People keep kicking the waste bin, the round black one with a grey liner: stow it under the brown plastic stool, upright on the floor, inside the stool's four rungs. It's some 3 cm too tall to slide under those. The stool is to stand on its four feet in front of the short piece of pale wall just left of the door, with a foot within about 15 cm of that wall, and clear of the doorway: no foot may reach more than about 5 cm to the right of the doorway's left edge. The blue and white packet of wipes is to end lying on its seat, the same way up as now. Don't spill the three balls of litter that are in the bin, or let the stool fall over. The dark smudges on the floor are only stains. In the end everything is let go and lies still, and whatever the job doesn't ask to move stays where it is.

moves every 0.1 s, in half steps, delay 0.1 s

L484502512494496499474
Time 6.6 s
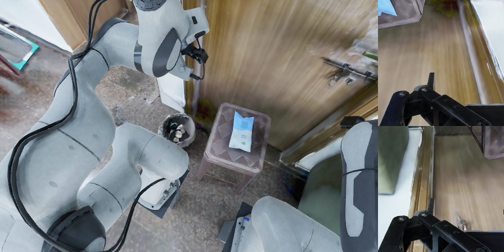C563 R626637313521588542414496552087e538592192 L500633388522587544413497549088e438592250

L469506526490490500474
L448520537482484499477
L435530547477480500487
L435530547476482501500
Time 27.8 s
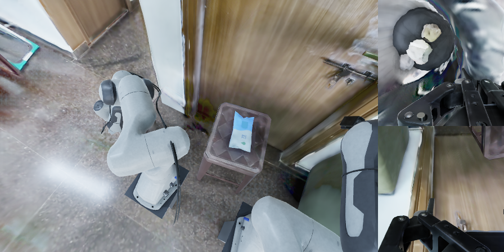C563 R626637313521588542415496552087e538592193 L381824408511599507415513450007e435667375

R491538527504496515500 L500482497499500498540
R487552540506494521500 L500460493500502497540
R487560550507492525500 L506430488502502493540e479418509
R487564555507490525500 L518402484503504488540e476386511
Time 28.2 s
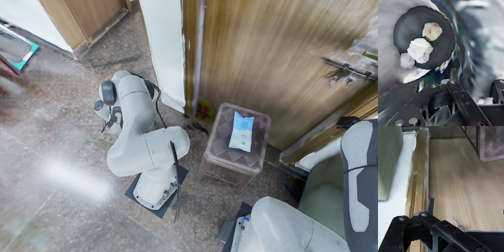C563 R624643317514589542415489551087e542589194 L380824409511599507415513449044e435665375

R490556550505490524500 L526396481505504486540
R492556549504490522500 L545388476507508482534
R491554547505492524500 L565388470507510480525
R492554549505492524500 L583388467508510474515
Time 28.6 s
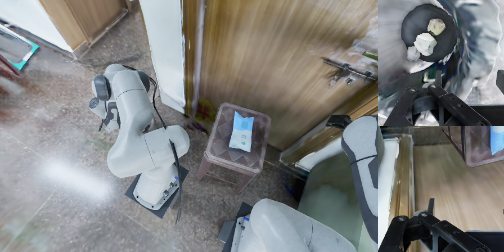C563 R623651322503590544415480548087e550583197 L380814409514598510415517450077e432656376

R496538538505494516500 L574410469506508478506
R496538538505494516500 L580412470509508478500
R497538542506494518500 L587412469510508477500
R496542548506492521500 L597408469512508476500
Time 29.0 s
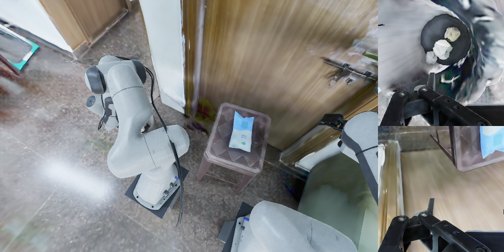C563 R621658327494589545416471546087e558578202 L388805408522597512415525453087e431644376

R499532538505494516500 L578422474510506480500
R501534542503494518500 L581420474511506479500
R502536546503494518500 L589420475513506478500
R501544552503494520500 L599416472515506476500
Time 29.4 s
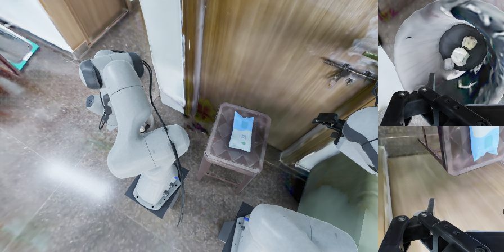C563 R619665332483587546419461543087e567574208 L398797406531594514417534456087e431634375

R504534542504496515500 L580428477513506480500
R507538542502496516500 L583426474513506480500
R507540545502496516500 L589426475514506479500
R506544551504496519500 L601422474516506475500
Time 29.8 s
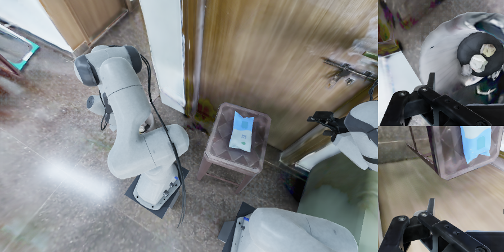C563 R618671337474585547422453542087e575570215 L408790404539591516419542460087e431627373

R509534541502496513500 L580434477514504482500
R511540542502498513500 L583432477514504482500
R511542544504498515500 L590432477514504479500
R510548550504498519500 L602428476517504477500
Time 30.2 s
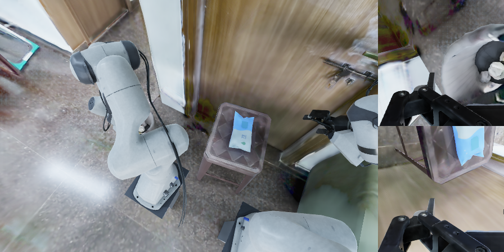C563 R618677342466581548426446540087e582568225 L419785403547586519422550463087e431621371

R510538540502498513500 L581438478514502482500
R512542539501496514500 L583436477514502482500
R509542541502496516500 L589434478516504481500
R508548544504496519500 L600430477516504478500
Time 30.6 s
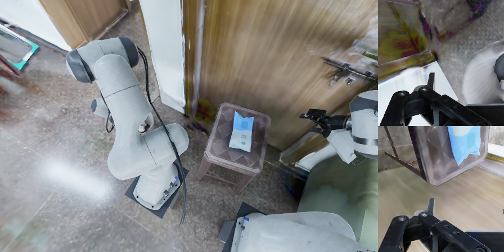C563 R618684347459577549431439539087e585567237 L429780401554581521426558467087e431617370

R511538534502498513500 L579440478515502484500
R513546533502498513500 L580440477515502484500e499450473
R511550534504500515500 L586438478516502481500
R512558536508500517500 L599434475519504478500
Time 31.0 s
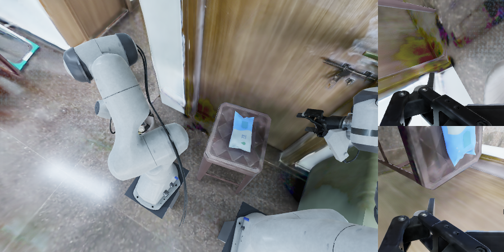C563 R617689351453572550437432538087e585567251 L439776400560577522429564470087e431614368

R515548526504500509500 L576442478515502484500
R516554521504500509500 L577442476515502484500
R512556519508502511500 L586440478515502484500
R512560516512504516500 L597438476517502480500
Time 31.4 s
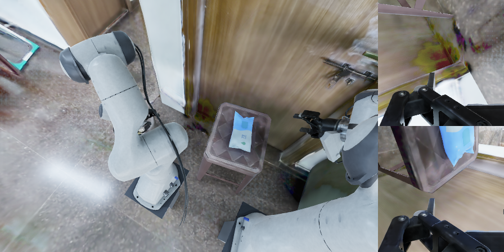C563 R617697354448566553444426537087e583570269 L451772398568569524435572475087e431611366

R514548512508504511500 L576446478514500485500
R512554506510504510500 L577446476514500485500
R508554507513506510500 L582444476515500484500
R502558503515508514500 L595440476517502480500
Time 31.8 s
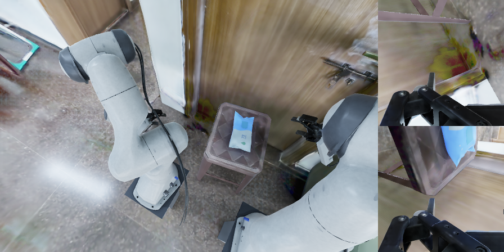C563 R618705354445560558450421535087e583575282 L462768396573563525441578479087e431610366

R504546502512506509500 L573448477514500485500
R503548498513506510500 L573448477514500485500
R502550499516506511500 L579446478515500484500
R499556498520508513500 L592444476518500481500
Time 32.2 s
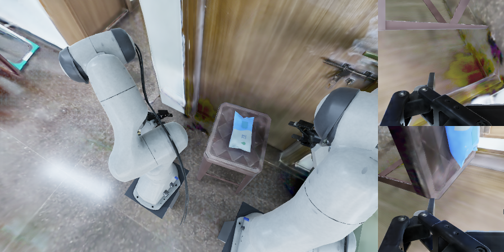C563 R617712353444555562455417533087e585580290 L472765394578557526446582483087e431610366

R502544499514506509500 L570452477515500486500
R501550494514506509500 L573454474515500486500
R499550496516508511500 L578452474514500485500
R496556495518508511500 L589450472516500481500
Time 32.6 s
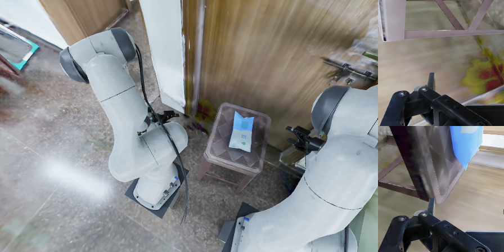C563 R616720351443546568462412528087e591588297 L484760392584548526453588489087e431609366

R499544496514506509500 L569458475512498486500
R500548493516506508500 L571462474514498485500
R500550493517508510500 L577462472514498485500
R497554492520510510500 L589462468516498481500
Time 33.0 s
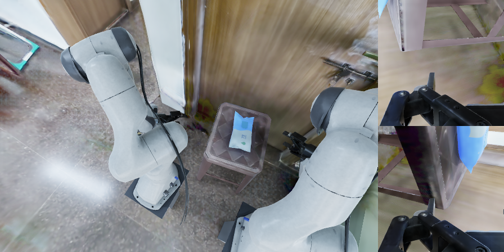C563 R614727349443540572467409524087e596595302 L494756390587542526459591493087e432610366

R498544494516508508500 L569468472512498486500
R500546493516506508500 L571470471512498486500
R498544494516506508500 L574468469514498485500
R498546494517506510500 L583464467514498482500
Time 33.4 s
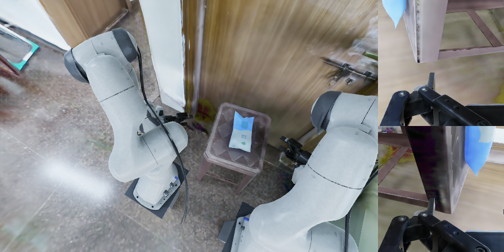C563 R613734347444532577472406519087e602603306 L505753387591534525466594497087e432612368

R499538496515506506500 L567470469512496486500
R500536497513506508500 L560474470510496487500
R502530499512506506500 L553476470510496490500
R501524502512504506500 L549476473510496490500
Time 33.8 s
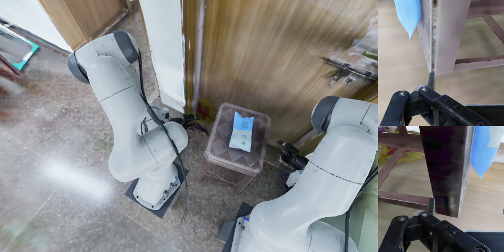C563 R611740345445526579476404515087e607612308 L515750383593526525473596501087e432615370

R501520502512504503500 L545476473508496491500
R502518503510504503500 L539478475510496493500
R504514502510504503500 L533480477508494494500
R502512503510504503500 L527482479506494495500e519500508
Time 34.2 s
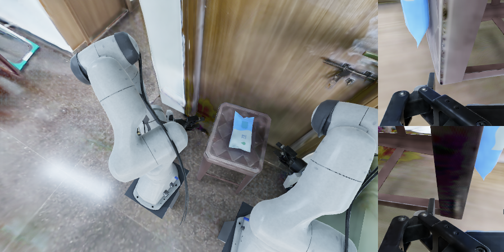C563 R611743344445522580478403512087e611617309 L521749381595521525477597504087e432618371

R505510504510504503500 L524482479506494495500e519498508
R505510504508504501500 L523484477506496498500
R505508504508506501500 L523486477506496498500
R504506505507506502500 L521486479506496498500
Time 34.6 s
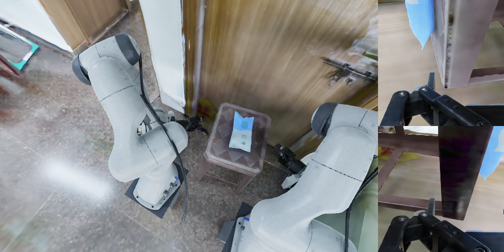C563 R610745343445520581480403510087e613620309 L523748380595518525480598505087e432620371

R504504505507504502500 L518486481504496499500
R504500505506504501500 L512488483
R506498505504504499500 L509488486
R505496506 L509488486
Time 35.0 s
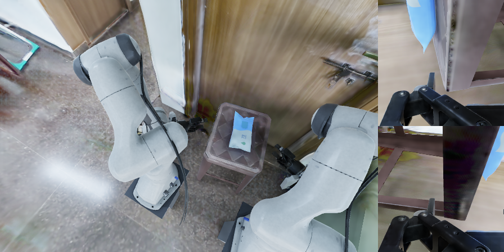C563 R610747343445518582481402509087e614622309 L525748379595517525481598505087e433621372

R505496506 L508488487
R505496506 L508488487
R504496505 L506490485
R504496502 L502492489
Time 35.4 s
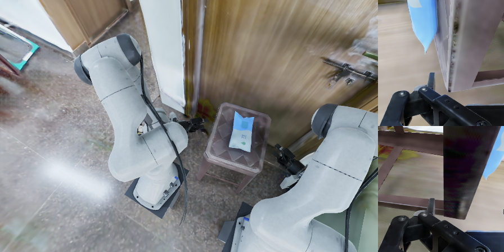C563 R610746344446518582480402508087e614622309 L527747378595516527481598506087e433620372

R503496500 L496494495
L493494500
L492494503
L495496504
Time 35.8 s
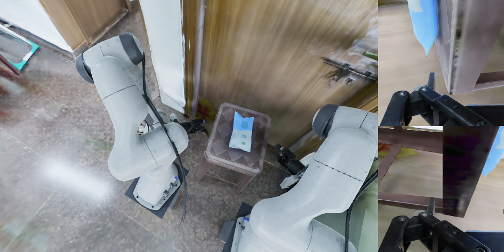C563 R611746344447517583480402508087e614622309 L526746377595517528480598507087e435620373

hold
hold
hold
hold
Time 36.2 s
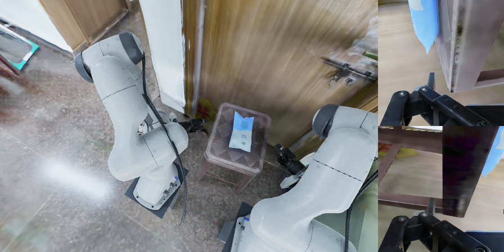C563 R611746344447517583481402507087e614622309 L526746378595517528480598507087e435619372

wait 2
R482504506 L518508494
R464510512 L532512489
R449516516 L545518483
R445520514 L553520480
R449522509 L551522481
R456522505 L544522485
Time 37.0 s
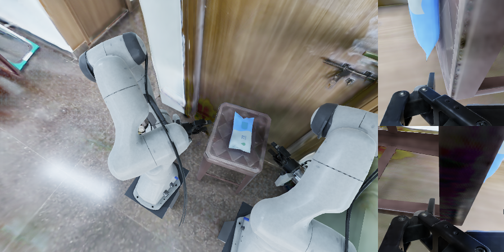C563 R605746347447514584482402505087e613622310 L531747375595517527481598505087e437620374

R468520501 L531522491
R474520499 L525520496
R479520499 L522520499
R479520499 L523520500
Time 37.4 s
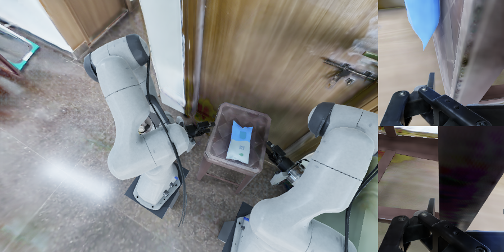C563 R600748348447514584482402505087e612623311 L535747373595517527481598505087e439623376

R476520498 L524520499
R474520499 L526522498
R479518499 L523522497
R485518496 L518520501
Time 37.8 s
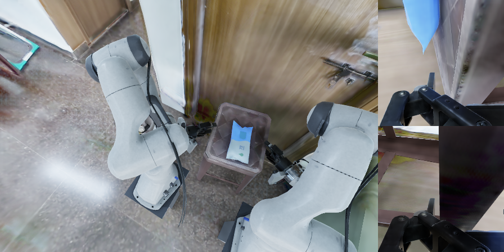C563 R598748349447514584482402505087e611623311 L537748372595517528481598505087e439625376

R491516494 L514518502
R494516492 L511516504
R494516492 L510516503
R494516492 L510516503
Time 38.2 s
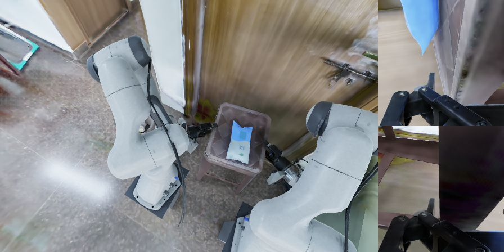C563 R597749349447515584482402506087e611623311 L538749372595517527481598505087e440626377

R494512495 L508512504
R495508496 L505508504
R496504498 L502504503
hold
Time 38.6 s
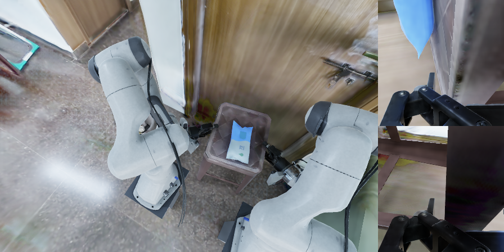C563 R596750349447517583481402507087e610623312 L539750372595517527480598506087e440627377

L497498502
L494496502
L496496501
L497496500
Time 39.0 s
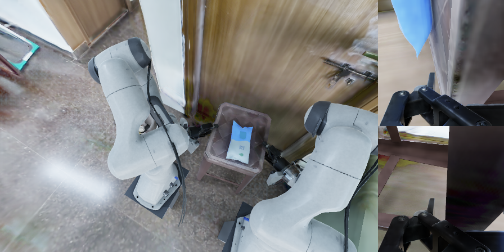C563 R596751349447517583480402508087e610623312 L539751373595517527480598506087e439628377

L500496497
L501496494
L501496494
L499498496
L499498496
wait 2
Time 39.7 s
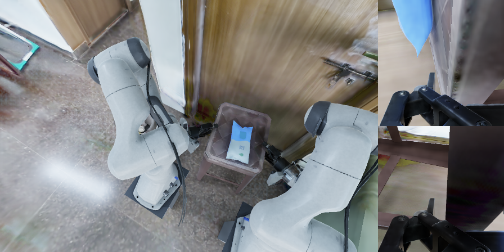C563 R596751348447517583480402508087e610623312 L539751373595517528480598506087e439628377

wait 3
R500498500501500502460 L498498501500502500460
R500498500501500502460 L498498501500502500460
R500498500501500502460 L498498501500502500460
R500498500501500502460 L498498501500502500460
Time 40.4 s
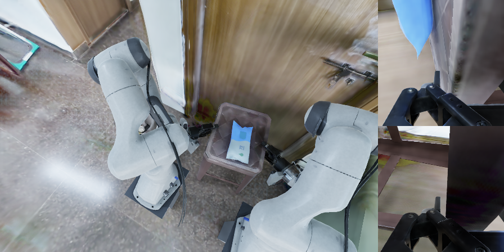C563 R596751348447517583480402508064e610623312 L539751373595517528480598506065e439628377

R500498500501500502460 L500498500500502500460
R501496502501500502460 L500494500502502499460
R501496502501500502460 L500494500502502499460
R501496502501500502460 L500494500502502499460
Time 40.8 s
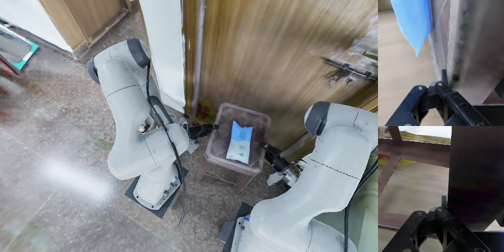C563 R596751348447518583480402508059e610623312 L539751372595518527480598506059e439628377

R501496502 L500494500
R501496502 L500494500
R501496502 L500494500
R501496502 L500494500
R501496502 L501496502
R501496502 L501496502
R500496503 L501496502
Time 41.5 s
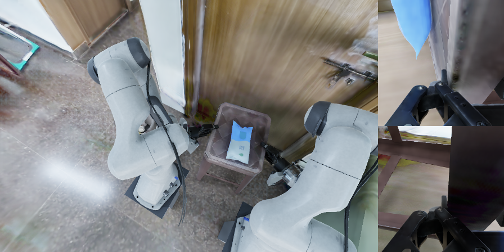C563 R596751348447517583480402508059e610623312 L539751372595518527480598506059e439628377

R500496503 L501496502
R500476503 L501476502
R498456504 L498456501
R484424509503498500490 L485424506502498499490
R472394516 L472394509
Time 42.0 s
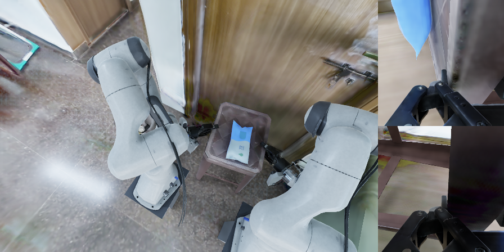C563 R595750348447516583481402507059e609621311 L538749373595518526480598508059e439624375

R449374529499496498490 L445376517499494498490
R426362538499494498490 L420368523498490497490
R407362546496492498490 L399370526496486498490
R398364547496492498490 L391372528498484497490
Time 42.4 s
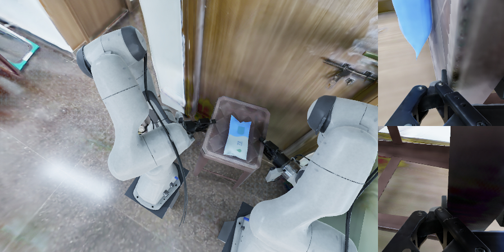C563 R588736353444515581482402505059e604610309 L530735376595518526479598508059e438608368

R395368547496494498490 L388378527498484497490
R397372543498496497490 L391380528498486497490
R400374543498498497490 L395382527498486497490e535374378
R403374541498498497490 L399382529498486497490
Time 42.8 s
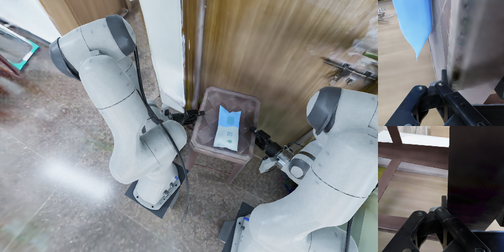C563 R572722360439515578482402504059e593594302 L514721380593518531479598507059e438590353

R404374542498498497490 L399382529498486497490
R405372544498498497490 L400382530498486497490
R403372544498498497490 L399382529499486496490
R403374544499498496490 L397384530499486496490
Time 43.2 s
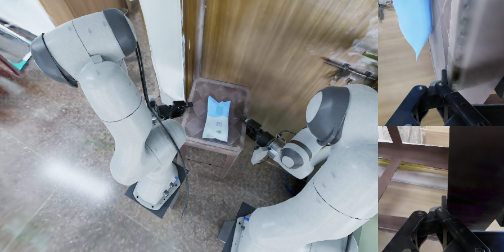C563 R558708366436515576482402504059e584582292 L499707384592519534478597506059e444577338

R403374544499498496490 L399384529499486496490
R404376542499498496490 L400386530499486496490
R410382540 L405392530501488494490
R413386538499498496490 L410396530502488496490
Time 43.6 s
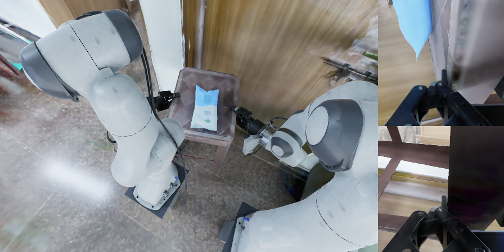C563 R544694373434515573482402504059e576574281 L484693387590519539478597503059e451570324

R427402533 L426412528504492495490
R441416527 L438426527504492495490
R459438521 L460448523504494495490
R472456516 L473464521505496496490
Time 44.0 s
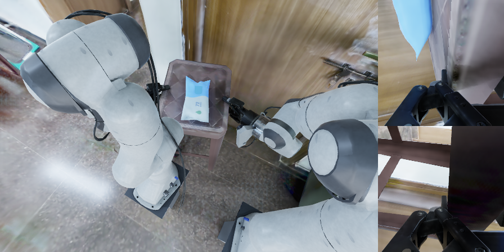C563 R536685376433516572481402504059e572570273 L476684389589520540478597502059e455567317

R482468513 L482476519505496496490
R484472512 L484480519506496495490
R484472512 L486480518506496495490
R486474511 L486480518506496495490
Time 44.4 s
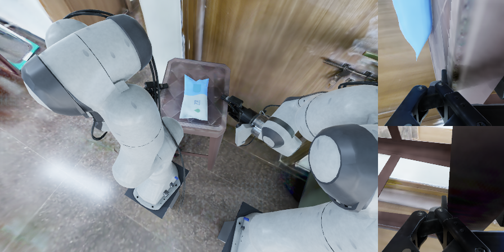C563 R535684376433516572481402504059e572569271 L475683389589520541478598501059e456567316

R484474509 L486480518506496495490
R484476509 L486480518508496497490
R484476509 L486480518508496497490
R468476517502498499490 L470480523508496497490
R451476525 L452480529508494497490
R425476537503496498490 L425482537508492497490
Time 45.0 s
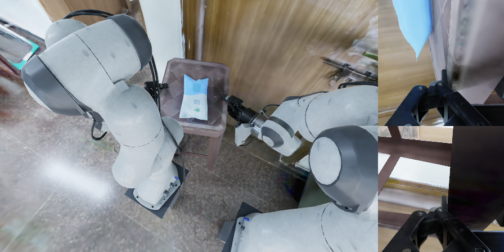C563 R535683376433516573481402504059e571569271 L474683389589520541478598501059e456567316

R405478547500494497490 L404484542508490497490
R413482544500494497490 L410488540506492495490
R406486548500492497490 L406494541506492495490
R405490550502492496490 L403498544506492495490
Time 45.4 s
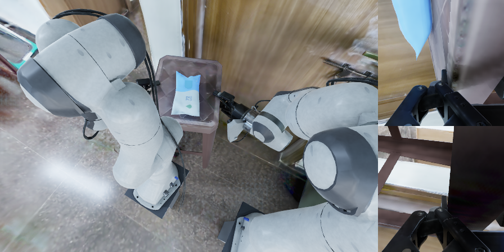C563 R524681381432516571481402504059e569570273 L463681392588520544478597500059e453568317

R401492552503492498490 L401498545506492495490
R395492554503492498490 L393498548506492495490
R389492556503492498490 L389498549508492497490
R393492554503492498490 L391498548508492497490
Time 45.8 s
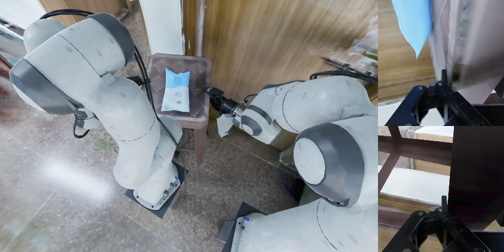C563 R514682386430517569481402504059e566571277 L453681395586520546478597499059e447569319

R391492555503490498490 L389498546508492494490
R388492555503490498490 L388500547508492494490
R391492552502492496490 L391500545508492494490
R389492552502492496490 L388500545506492495490
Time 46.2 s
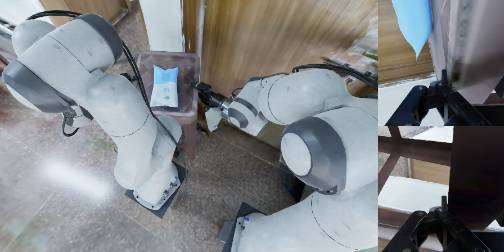C563 R502682392427516567481402503059e563574282 L440681400585520549477597499059e441572322

R389492552503492498490 L385500544506492495490
R390494551503492498490 L390500543508492497490
R389494552503492498490 L387500543508492497490
R386494551503492498490 L384502543506492495490
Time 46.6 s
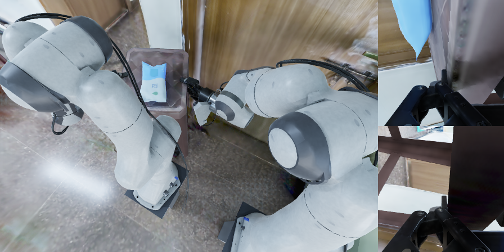C563 R489681398425516564480402502059e559578288 L427680404583520552478597498059e434575325

R389494549502492496490 L389502542506492495490
R387496550502492496490 L386502541506492495490
R385496550502492496490 L386504541506490495490
R387496550503492498490 L387502540508492497490
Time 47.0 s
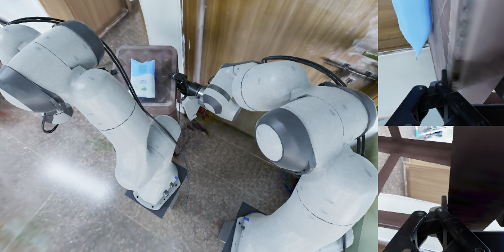C563 R476681404423517562480402502059e555583293 L414680408581520555478597497059e428579327

R386496551503492498490 L386502541508490497490
R384496553503490498490 L384504543508490497490
R387496550503490498490 L386504541508490497490
R386494551502490496490 L386504541508490494490
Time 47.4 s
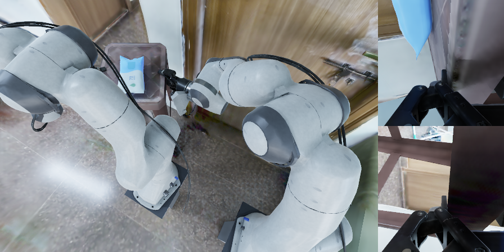C563 R464681410421516559481402502059e551588299 L401680411580521557477597496059e422584329

R384494553504490495490 L383506541508490494490e438568527
R390494551504490495490 L390506541509490496490e439568526
R393506548505490496490 L393516538509490496490
R399518546505492496490 L398526537509490496490
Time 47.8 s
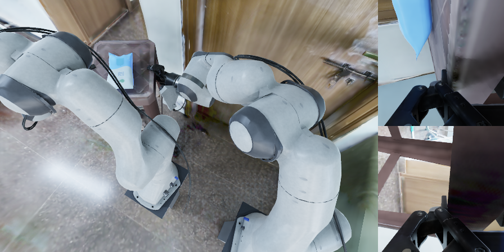C563 R449681416419517556481402501059e545597304 L387680415577521560478597495059e416591331

R412540539505492496490 L413548534509492496490
R424558532505494496490 L425568530509492496490
R443578523505494496490 L443588523509494496490
R456590515505496496490 L456600518511494494490
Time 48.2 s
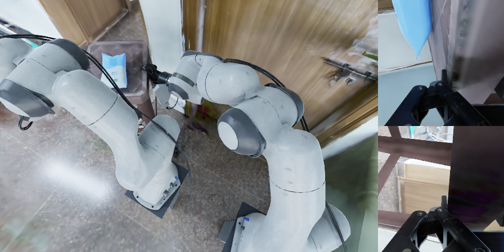C563 R442687420418516555481402501059e541604308 L380685418576521561477597494059e411597334

R467582513505496496490 L466594515511494494490
R472586509508496497490 L471594512512494496490
R474586509508496497490 L474592512513494498490
R474582509509496498490 L474588512513494498490
